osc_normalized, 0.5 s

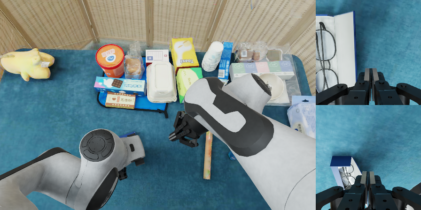R 409 -39 148, -26 52 -81, -90 -44 0, 1. L 309 131 86, 0 -1 -100, -90 -45 0, 1. Camera 241 9 840, 37 3 -93, 12 -99 2

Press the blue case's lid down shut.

[-0.001, 0.003, 0.000, 0.000, 0.000, 0.000, 1.00, 0.135, 0.067, 0.038, 0.006, -0.012, 0.002, 1.00]
